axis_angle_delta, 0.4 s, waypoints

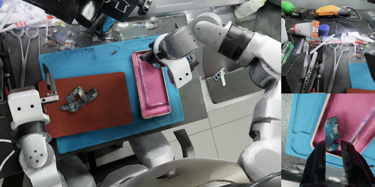R 245 -160 20, 0 0 -100, -24 97 0, 18. L 294 139 92, 93 -15 -33, -15 -99 2, 82. Camera 210 140 702, -6 -33 -94, -34 -88 33

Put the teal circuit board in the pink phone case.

right position: -0.2 -0.1 -0.5; rotation: -0.53 0.72 -0.45 0.6; gripper: 0.0
left position: 0.0 0.0 0.0
